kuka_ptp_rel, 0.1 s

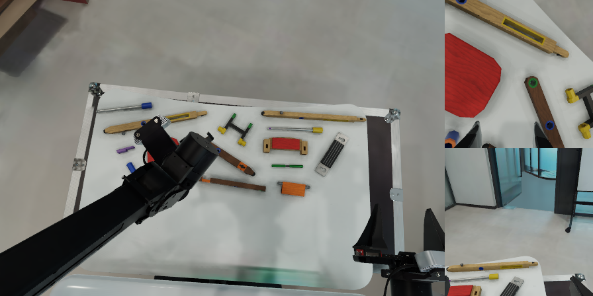R joints -2 1 1 -1 -1 4, 250 -306 235, 100 -1 -7, -2 -100 -6, 88. L joints -39 106 65 -27 -25 -76, 359 103 106, 49 9 -87, 61 -75 26, 38. Camera 226 3 759, 22 1 -98, 7 -100 0

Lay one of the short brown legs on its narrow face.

L: PTP_REL {A1 0.98, A2 7.60, A3 10.33, A4 -6.75, A5 4.85, A6 -3.67}
L: GRIP(33.5)
